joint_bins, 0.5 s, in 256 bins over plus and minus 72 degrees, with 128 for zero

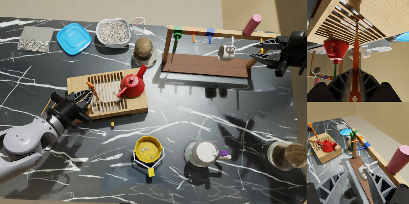R joints 13 -19 -26 -72 68 6 60, 509 -301 292, 40 71 -57, 87 -50 0, 32. L joints 27 -6 16 -122 113 9 -12, 411 179 168, 76 -49 -43, 54 84 -1, 10. Camera 164 3 854, 30 -3 -95, 3 -100 4

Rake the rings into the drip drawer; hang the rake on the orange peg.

128 128 128 128 128 128 128 99 121 123 123 156 133 129 184 0
